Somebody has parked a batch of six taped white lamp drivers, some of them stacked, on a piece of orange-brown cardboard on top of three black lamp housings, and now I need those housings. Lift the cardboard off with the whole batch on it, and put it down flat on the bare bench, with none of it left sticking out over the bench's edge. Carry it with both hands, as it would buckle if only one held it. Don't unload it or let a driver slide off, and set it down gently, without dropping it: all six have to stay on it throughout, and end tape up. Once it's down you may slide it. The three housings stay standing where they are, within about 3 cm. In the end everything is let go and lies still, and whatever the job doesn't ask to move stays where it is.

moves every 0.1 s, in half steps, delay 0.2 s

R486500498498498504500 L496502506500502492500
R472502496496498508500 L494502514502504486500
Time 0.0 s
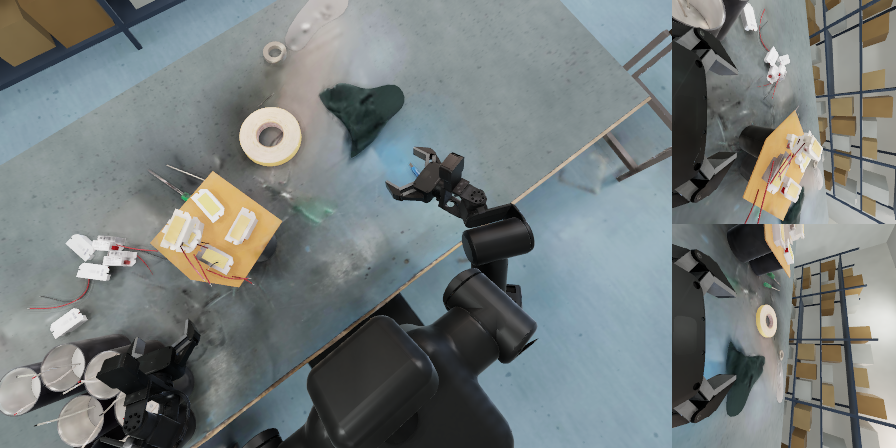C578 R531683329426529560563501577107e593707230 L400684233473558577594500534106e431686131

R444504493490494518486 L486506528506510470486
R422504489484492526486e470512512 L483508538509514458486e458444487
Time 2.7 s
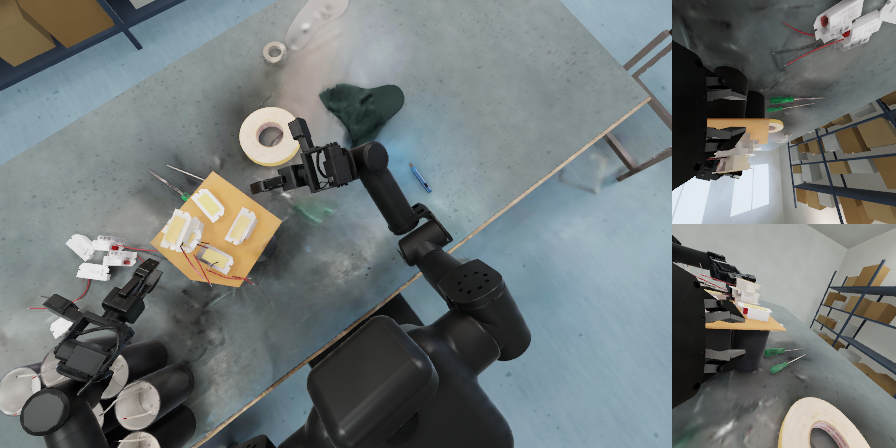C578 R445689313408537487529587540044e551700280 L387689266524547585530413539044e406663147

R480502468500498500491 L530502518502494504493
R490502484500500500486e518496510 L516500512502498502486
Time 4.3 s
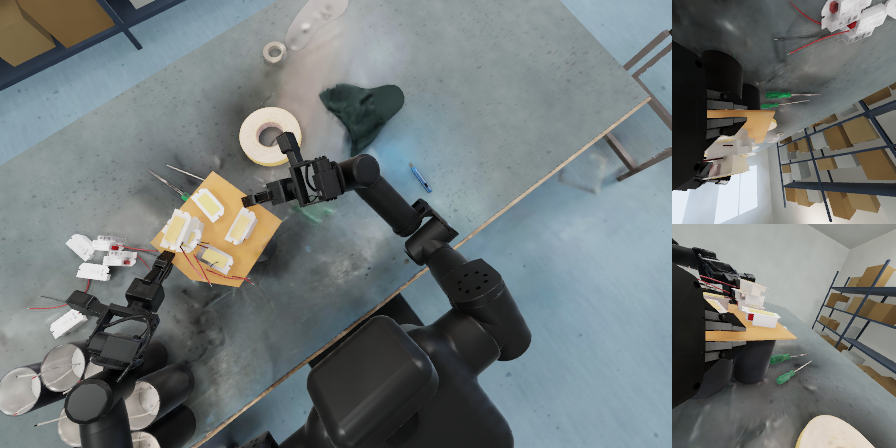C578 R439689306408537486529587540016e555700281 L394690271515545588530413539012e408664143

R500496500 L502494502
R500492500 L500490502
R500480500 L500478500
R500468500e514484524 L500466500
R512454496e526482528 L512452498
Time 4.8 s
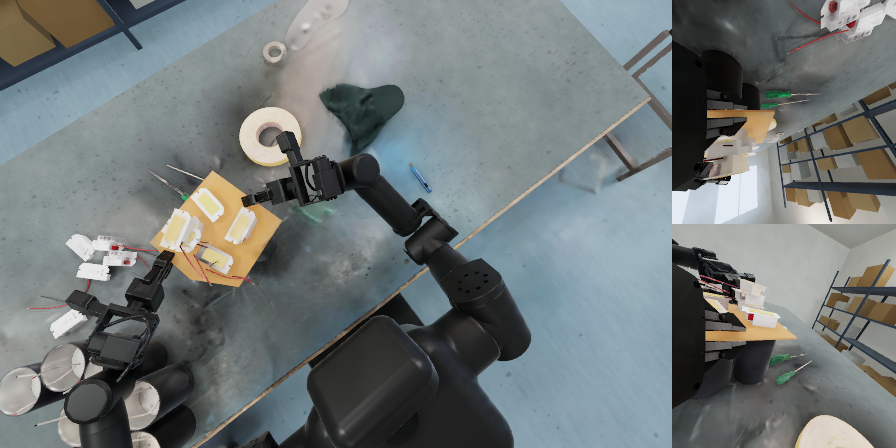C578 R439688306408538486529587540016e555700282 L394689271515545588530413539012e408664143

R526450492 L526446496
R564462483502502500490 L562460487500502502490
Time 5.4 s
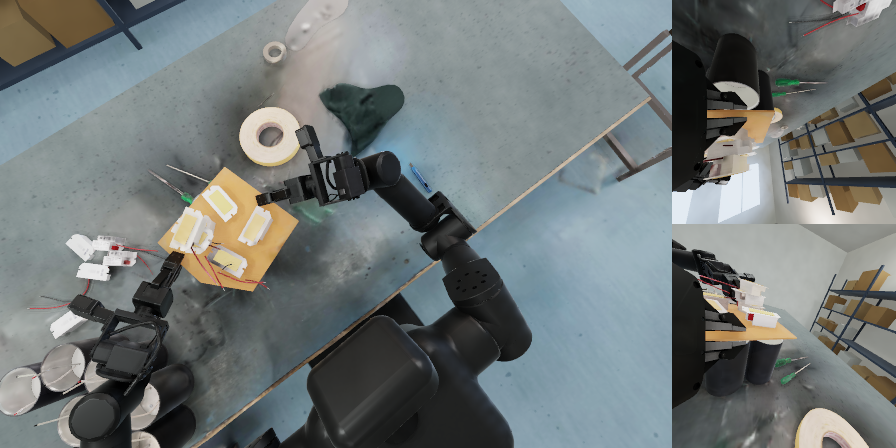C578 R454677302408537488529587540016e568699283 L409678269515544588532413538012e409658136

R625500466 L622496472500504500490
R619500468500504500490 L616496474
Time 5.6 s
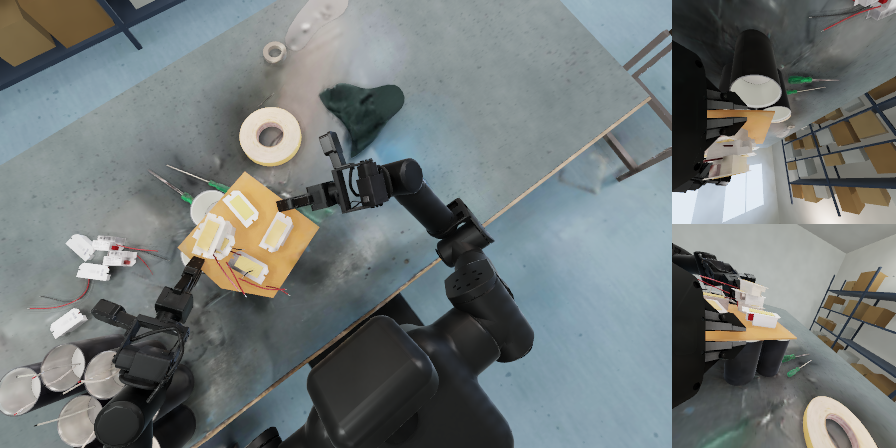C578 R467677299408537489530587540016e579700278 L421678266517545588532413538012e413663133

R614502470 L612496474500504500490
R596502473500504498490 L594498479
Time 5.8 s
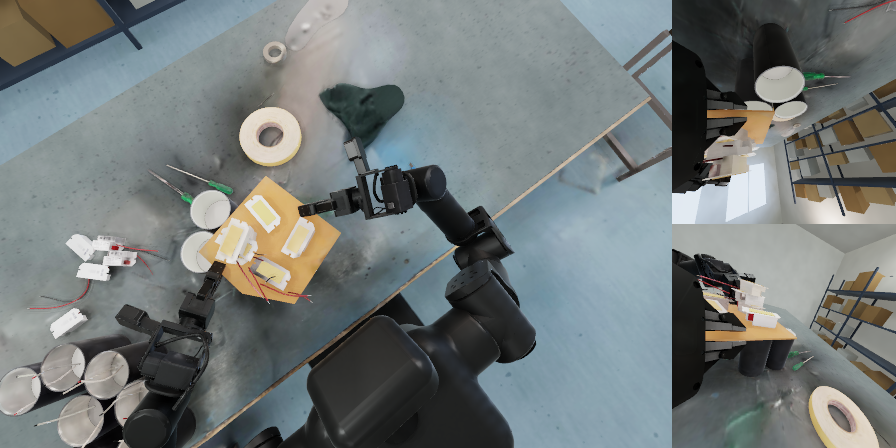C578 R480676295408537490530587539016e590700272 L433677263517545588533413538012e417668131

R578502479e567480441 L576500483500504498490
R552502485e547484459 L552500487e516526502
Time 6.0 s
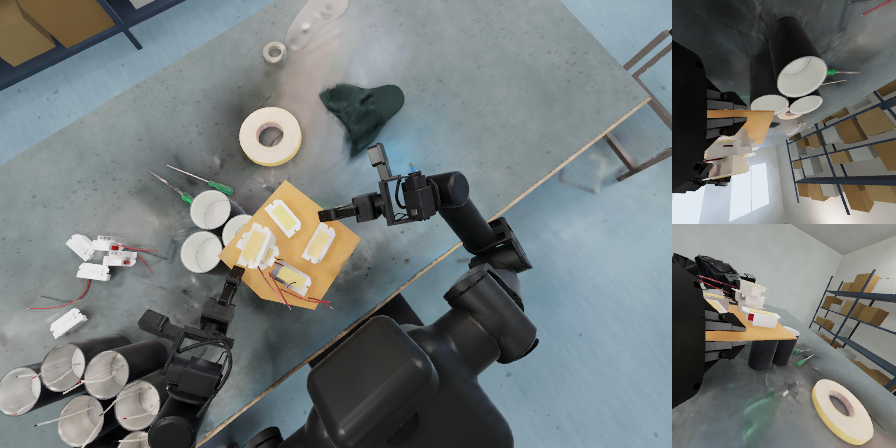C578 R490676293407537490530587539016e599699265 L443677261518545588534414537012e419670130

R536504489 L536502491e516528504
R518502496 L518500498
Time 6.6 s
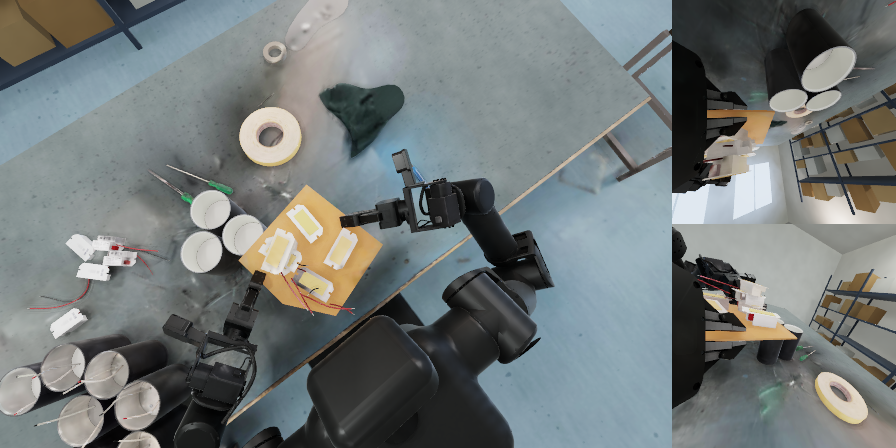C578 R501676290408537491531587539016e607697258 L453677258519545587533413537012e422675130

R520514494 L520512496
R528536492 L528534492500502498490
R532554490 L534552493
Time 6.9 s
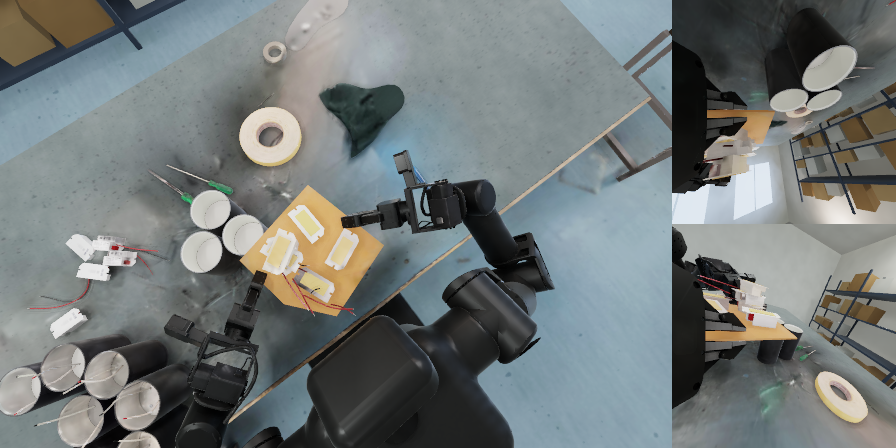C578 R502676289407537492531587539016e607697256 L454678258519545587534413537012e422675130

R526588492 L528588492e554538479
R520612494 L522614494e564540475
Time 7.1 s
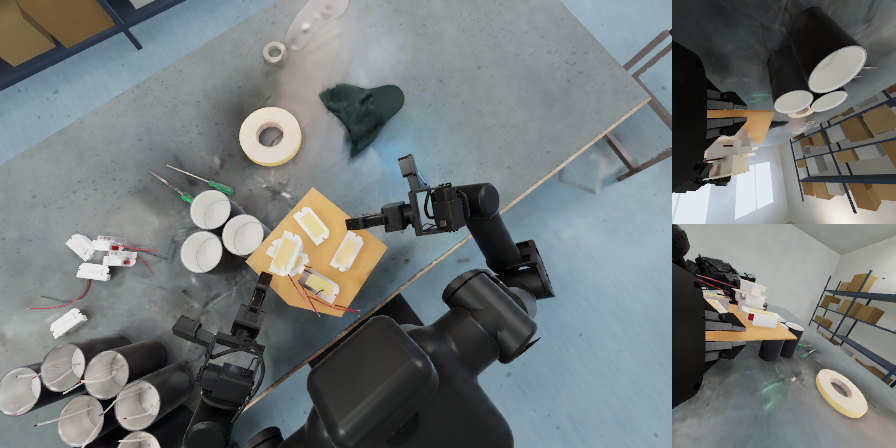C578 R505680289407537492531587539016e607698251 L457681258519544588534413536012e424677129

R510624496 L512630496
R504624498e443530441 L506630496
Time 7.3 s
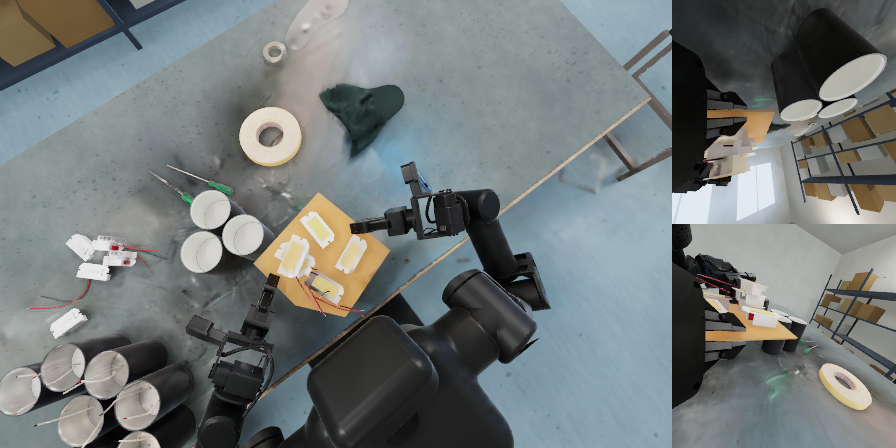C578 R507690288407537492531586539016e604701244 L459691257520544588535413536012e429680127

R500616498e457518451 L502626496
R502610498 L506622496e544532501
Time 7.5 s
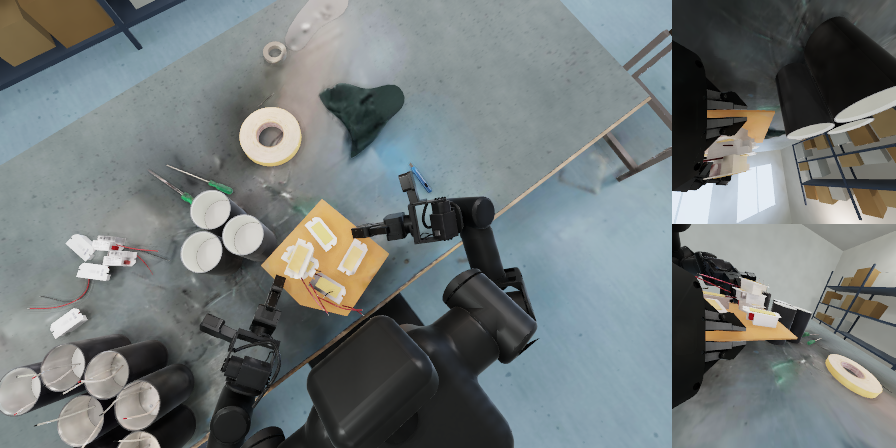C578 R508703288408537492532586539016e598705238 L460703257520544588535413536012e434683125

R502584498 L504594498e536530503
R502560498 L502568498
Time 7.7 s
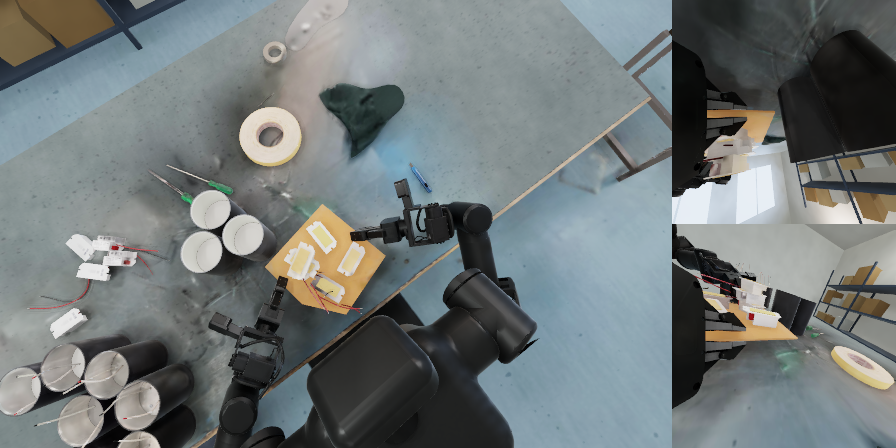C578 R508715288408537492532587539016e593707234 L460715257520544588534413536012e438685124

R498534498e534482487 L500542498
R498522498e548476497 L500530498
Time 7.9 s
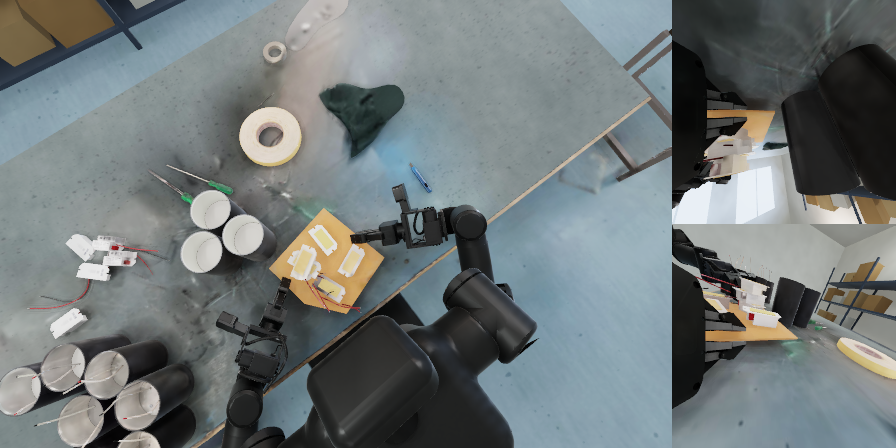C578 R508724288408537492532587538016e592707231 L461724257520544587534413536012e442687124

R500512496 L502518498
R500506498 L502510498
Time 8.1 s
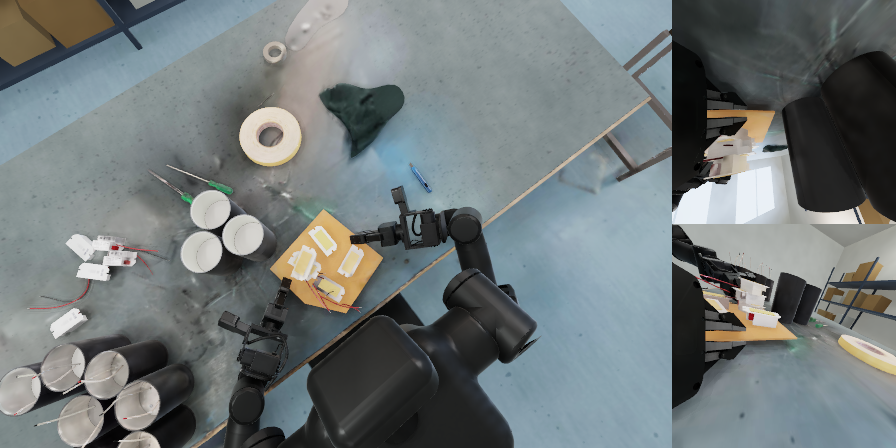C578 R508727288407537492532587539016e595705230 L460727257520544588533413536012e442688125

R500504498 L502508498
R500504498 L502508498
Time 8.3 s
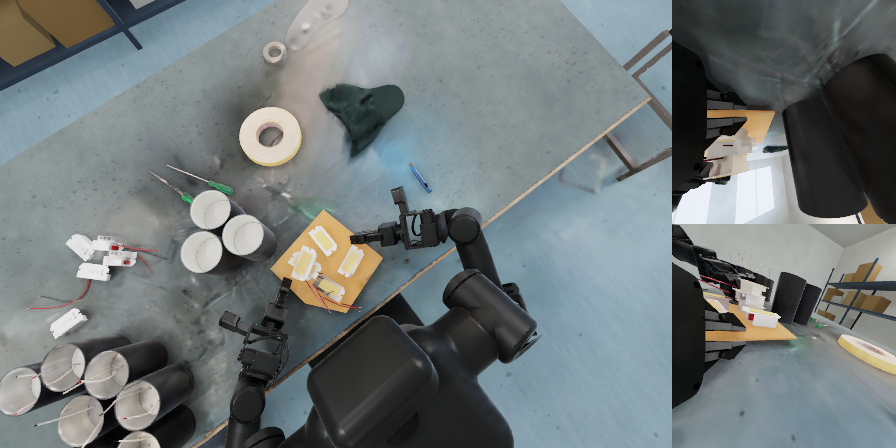C578 R508727288407537492531587539016e598704230 L460728257520544588533413536012e443689125

R500504498 L502506498
R500504498 L502506498
R500504498 L502506498
R500504498 L502506498
R500504498 L502506498
R500504498 L502506500
R500504498 L502506500
R500504498
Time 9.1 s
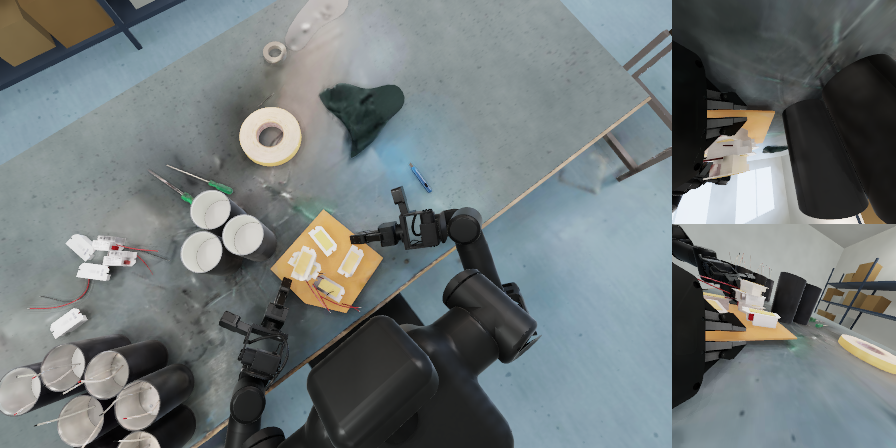C578 R508727288407537492531587539016e598704230 L460728257520544587533413536012e443689125

R500504498
R500504496
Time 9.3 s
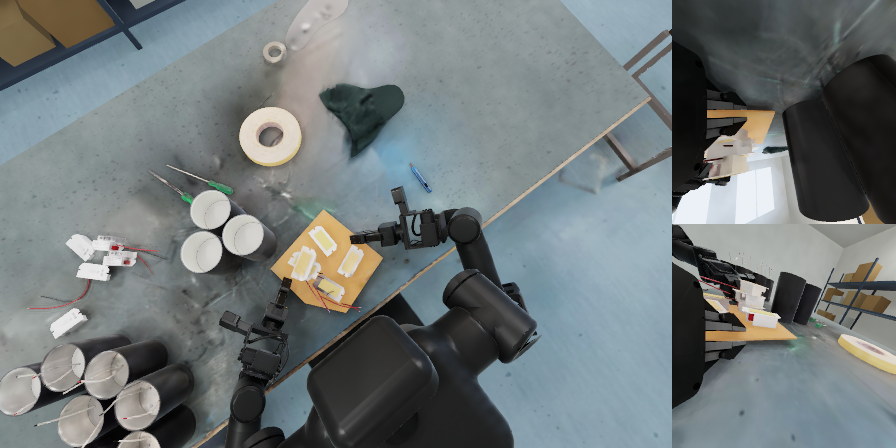C578 R508727288407537493531587539015e598704230 L460729257520544587533413536012e443689125

R502498498500502500514 L502496498498502500514
R502492498500502500508 L502492498498502500508
R506494504500500500506e532484514 L500494498500500500506
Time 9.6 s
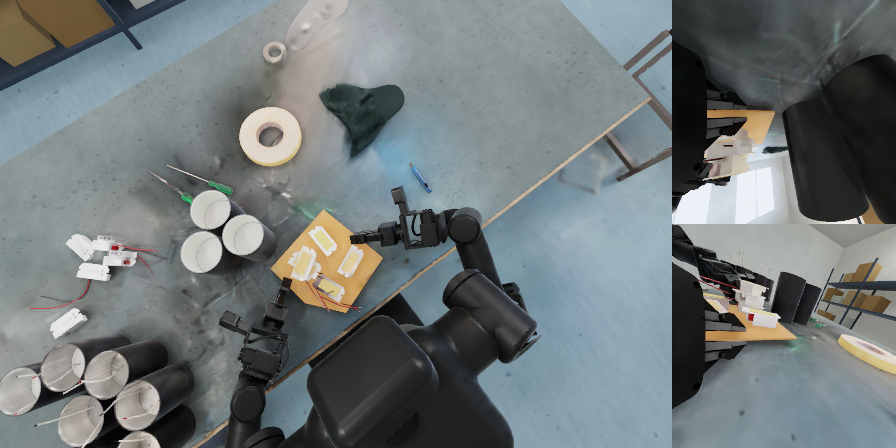C578 R508727288407537493531587539016e598704230 L460729257520544587533413536012e443689125

R512500514e548476525 L496498498
R514502512 L494498496
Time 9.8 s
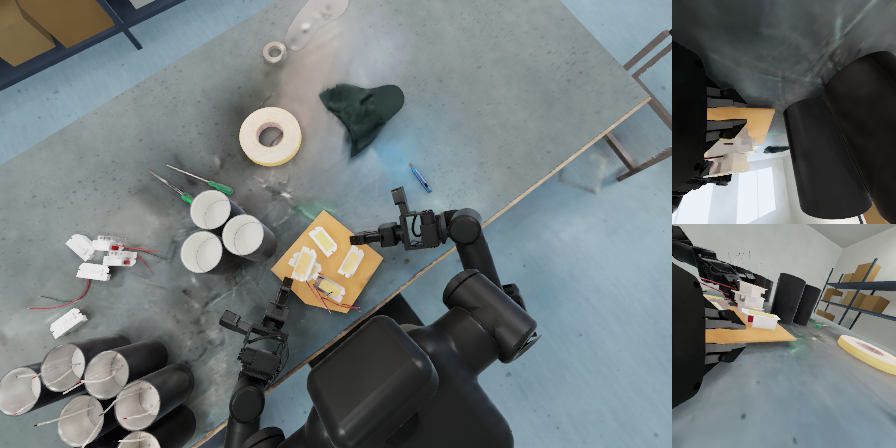C578 R508726288407537493531587538022e599704230 L461728257521545587534413537019e442688125

R512500512 L492498494
R512500514e536478521 L490498492
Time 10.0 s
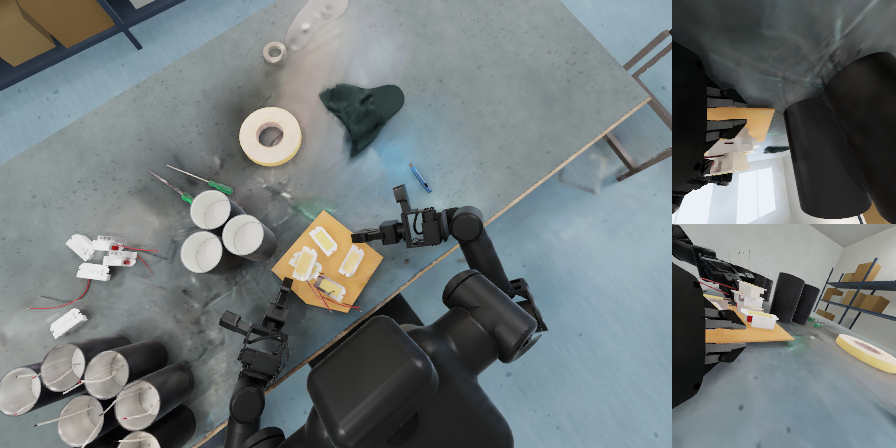C578 R509726289407537493532587539023e603702232 L461728257521545587534413537019e442688125

R512500516e542472523 L488498492
R510500506 L488498492
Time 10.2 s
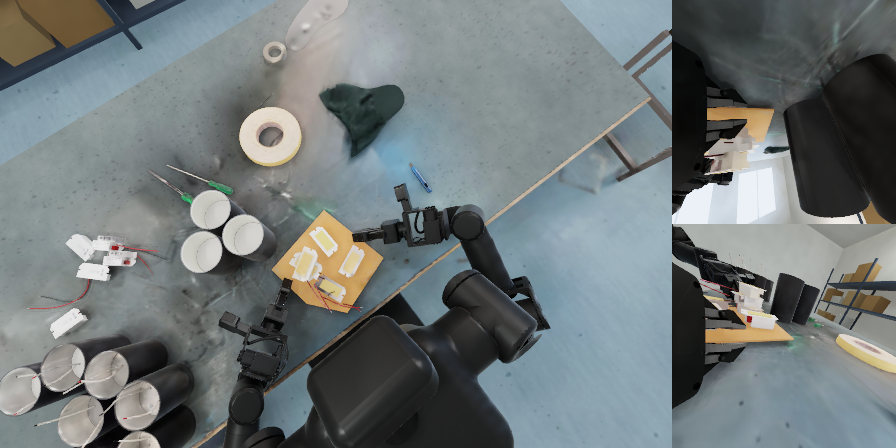C578 R510726291407537493531587539023e605700234 L460728256521545587534413537019e442687124

R508500506 L488498492
R512498512 L486498490
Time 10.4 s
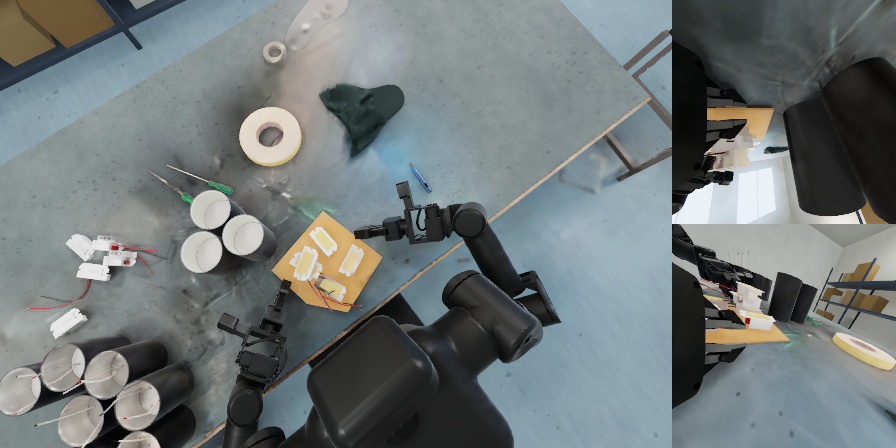C578 R511726292407537493532586539023e609698236 L460728255521545587534413537019e441686123

R516498518e522482518 L484496488
R516476522500502500514e528478526 L478476482500500500514
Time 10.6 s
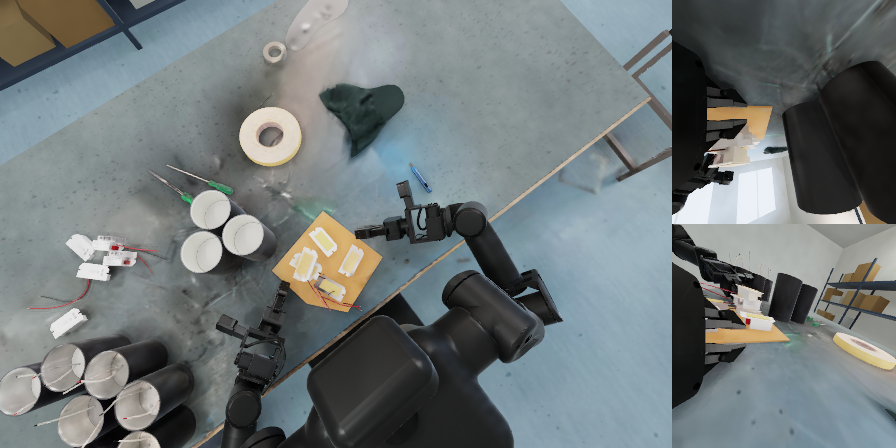C578 R512726292407537492531587539023e610697237 L459728254521545587534413537019e441685123

R516456518500500500514 L474454478500500500514
R514438516502500500519 L478436482500500502519
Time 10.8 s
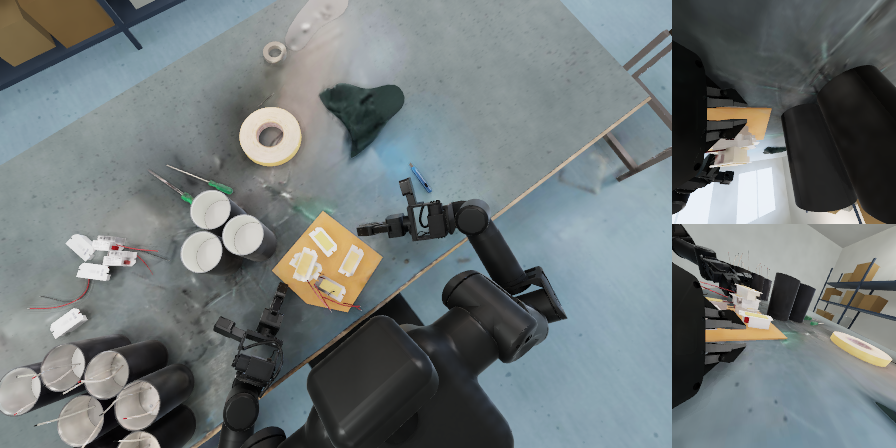C578 R514725294407537493532587538025e612696239 L457727252521545587534413537021e439683122

R510424512502500500512 L484426484500500500512
R504452508502500500507e522478520 L492452492502500500507e500478486
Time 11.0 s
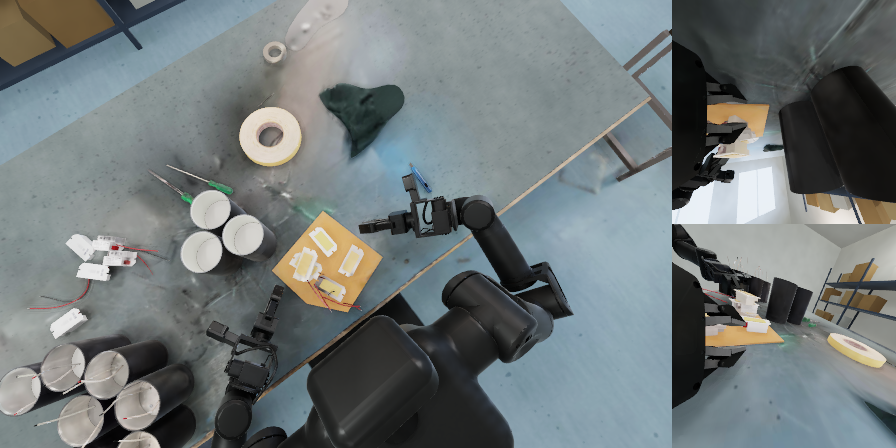C578 R515720296407537493532587538036e614694241 L455722250521545587534413537033e437678119

R502486504e514486510 L494486498e508498494
hold
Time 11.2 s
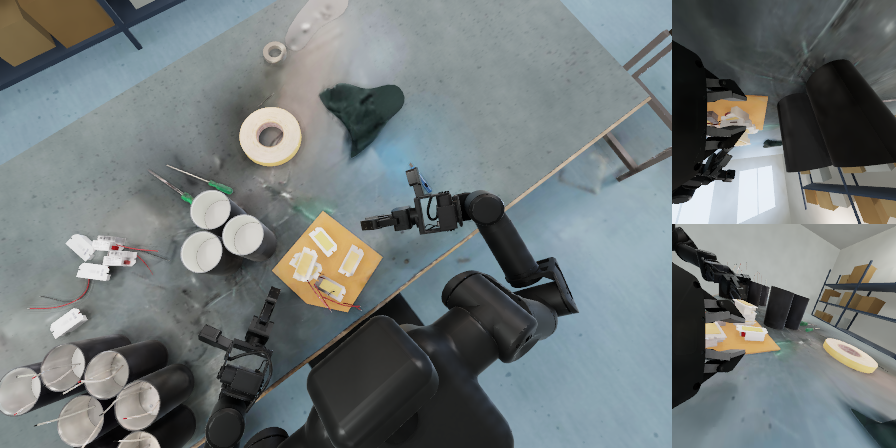C578 R516714297407537493532587538044e616692243 L454715249522545587533413536041e435674118

R500496498 L496502500
R498496500 L496502500
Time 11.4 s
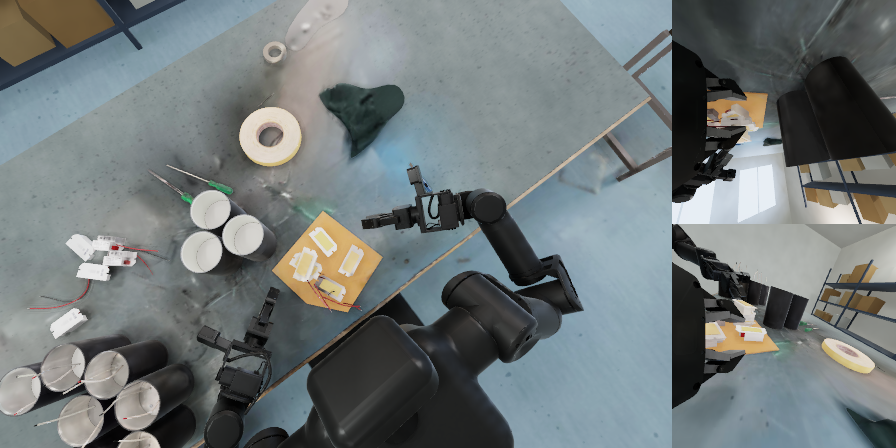C578 R516713297408538493533586538045e617690244 L454714249522544587534413536042e436674117

R498496500 L496502500
R498496500 L496502500
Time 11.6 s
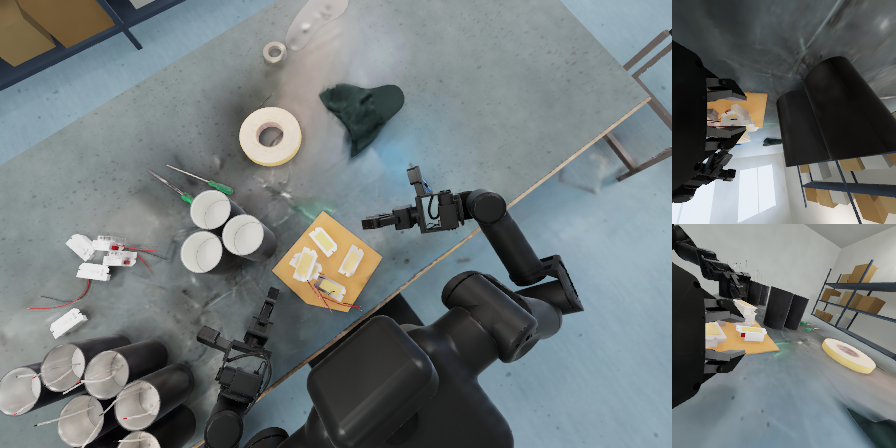C578 R516713297408538493532587538045e617690244 L454714249522544587534413536042e436674117

R498496502 L496502498
R500496502 L496502498
R500496500
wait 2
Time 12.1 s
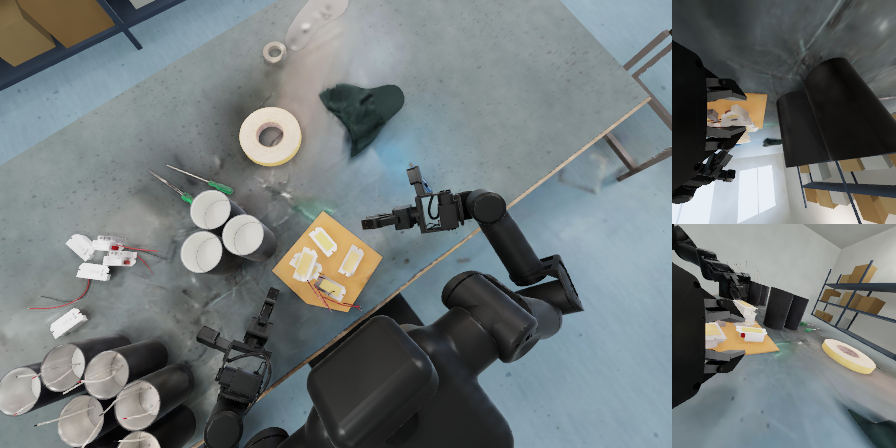C578 R516713297408537493532587538045e617690244 L454714249521544587534413536042e436674117

hold
hold
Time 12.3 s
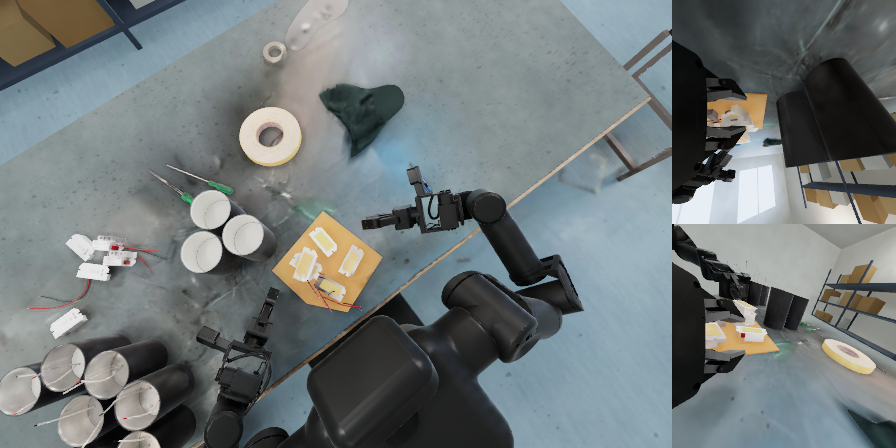C578 R516713297408537493532587538045e617690244 L454714249521544587534413536042e436674117

hold
hold
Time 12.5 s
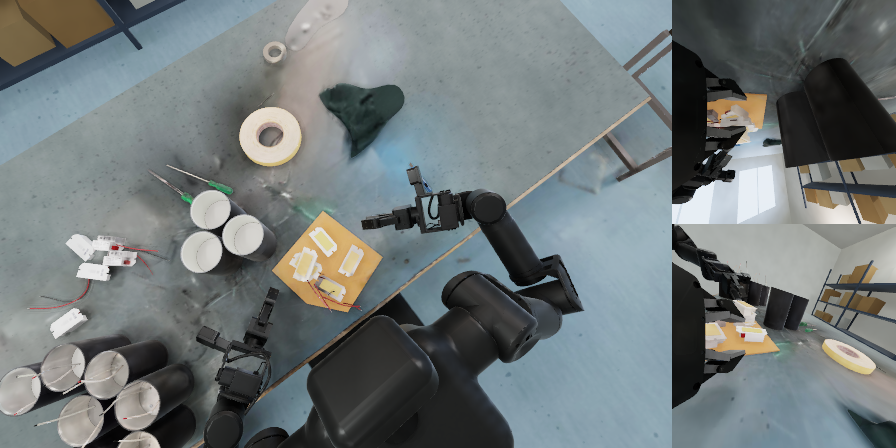C578 R516713297408537493532587538045e617690244 L453714249521544587534413536042e436674117

hold
hold
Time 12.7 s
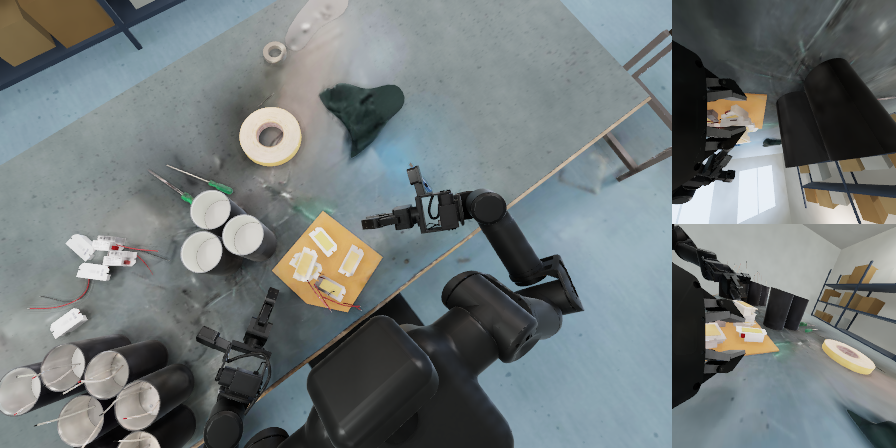C578 R516713297407537493532587538045e617690244 L453714249521544587534413536042e436674117

hold
hold
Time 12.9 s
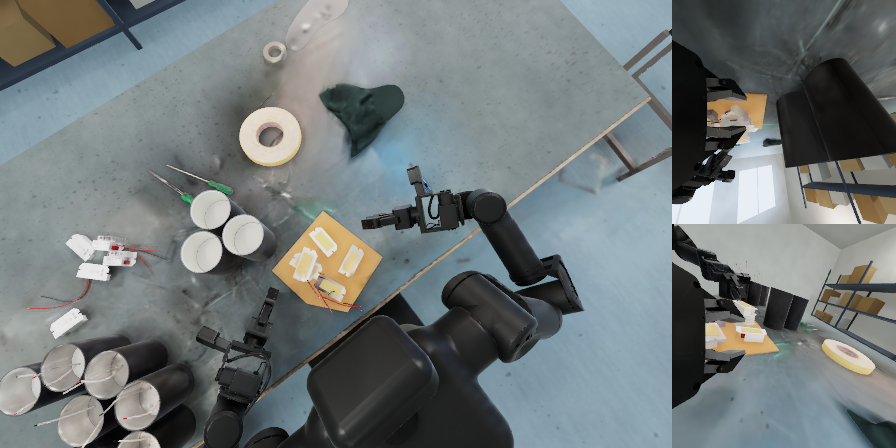C578 R516713297407537493532587538045e617690244 L453714249521544587534413536042e436674117

hold
hold
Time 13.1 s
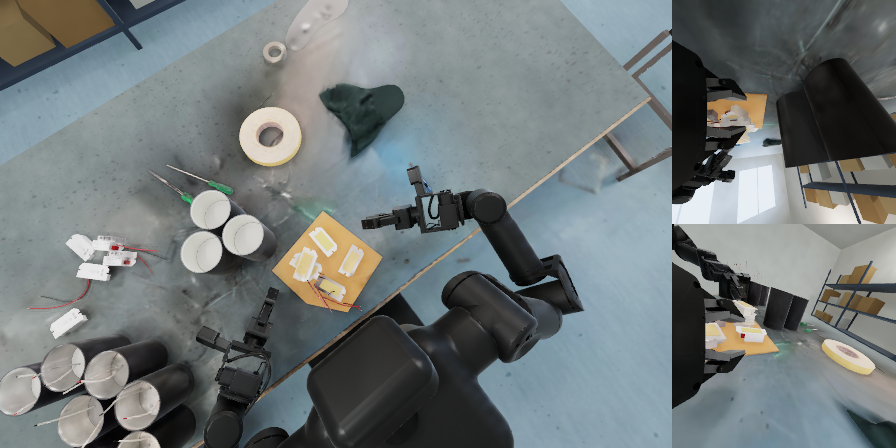C578 R516713297407537493532587538045e617690244 L453714249521544587534413536042e436674117

done
